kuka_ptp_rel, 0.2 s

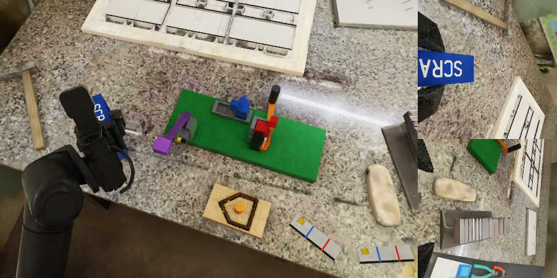R joints 6 -9 -45 -130 25 51 88, 378 -430 164, 74 35 -57, 40 -92 -5, 95. L joints 2 14 13 -129 65 57 74, 458 397 118, 59 51 -63, 65 -76 0, 48. Camera 168 42 796, 41 12 -90, 27 -96 0

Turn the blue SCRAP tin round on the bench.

L: PTP_REL {A1 4.49, A2 7.54, A3 4.32, A4 -2.32, A5 5.40, A6 3.87, A7 -10.86}
L: GRIP(4.4)
